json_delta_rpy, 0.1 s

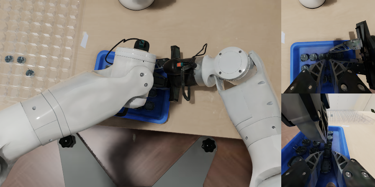R 499 -5 17, 0 82 -57, 100 0 1, 25. L 490 17 56, 24 -6 -97, -17 -99 2, 8. Camera 296 19 869, 18 -1 -98, 5 -100 2

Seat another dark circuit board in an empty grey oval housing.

{"right": {"grip": 0.24}, "left": {"position": {"x": -0.5, "y": -2.0, "z": -1.7}, "grip": 0.04}}
